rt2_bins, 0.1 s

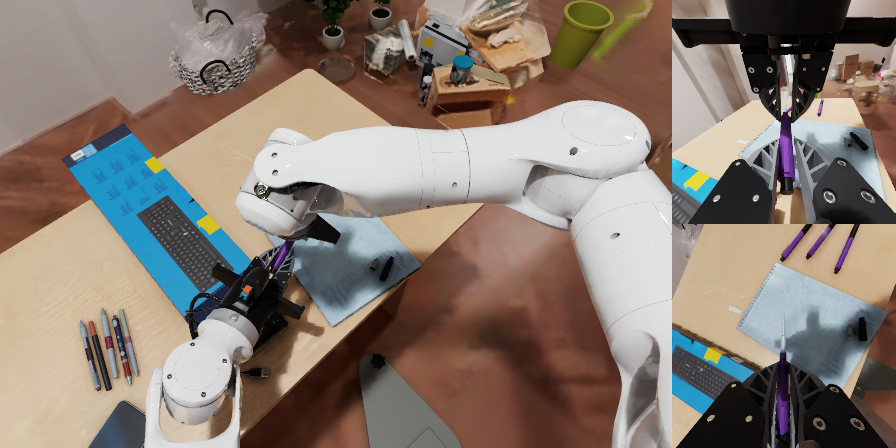R 480 -177 144, 27 -18 -94, -88 -43 -17, 14. L 468 -146 131, 47 -84 -27, -88 -43 -18, 14. Camera 155 2 763, 40 -34 -85, -64 -77 0

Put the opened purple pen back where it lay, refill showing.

0 128 128 128 128 128 128 255 128 128 128 128 128 128 144
